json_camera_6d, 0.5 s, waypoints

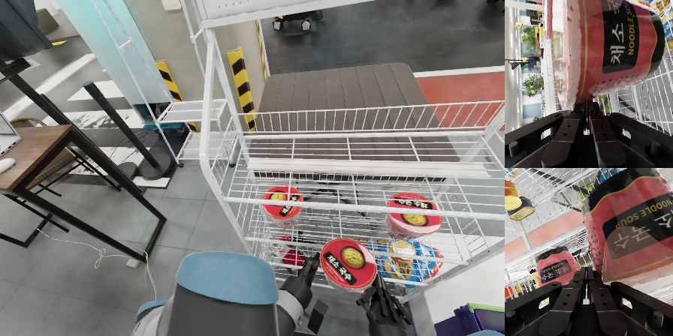R 324 295 549, 28 -55 78, -91 -41 4, 2. L 189 265 623, 63 -39 67, -2 85 52, 1. Camera 1400, -19 -63 -75
{"right": {"position": [0.324, 0.295, 0.549], "rotation": [-0.305, 0.723, 0.620, -0.909, -0.415, 0.036], "gripper": 0.002}, "left": {"position": [0.189, 0.265, 0.623], "rotation": [0.779, 0.342, -0.526, -0.023, 0.853, 0.521], "gripper": 0.001}}

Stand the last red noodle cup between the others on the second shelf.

{"right": {"position": [0.322, 0.256, 0.553], "rotation": [-0.303, 0.726, 0.617, -0.913, -0.407, 0.030], "gripper": 0.002}, "left": {"position": [0.189, 0.230, 0.624], "rotation": [0.778, 0.334, -0.532, -0.014, 0.856, 0.517], "gripper": 0.000}}
